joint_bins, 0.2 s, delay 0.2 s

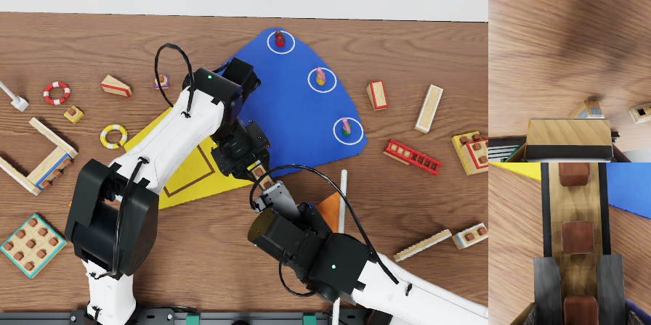R joints 60 68 45 -44 27 17, 197 -67 130, 58 6 -81, 51 -81 31, 39. L joints -30 114 94 -71 34 -56, 285 -11 131, -28 -48 -83, 51 -81 30, 31. Camera 15 40 893, 36 -3 -93, 0 -100 3

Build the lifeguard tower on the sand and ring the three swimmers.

127 128 128 128 127 127 86 128 128 128 130 128 126 68
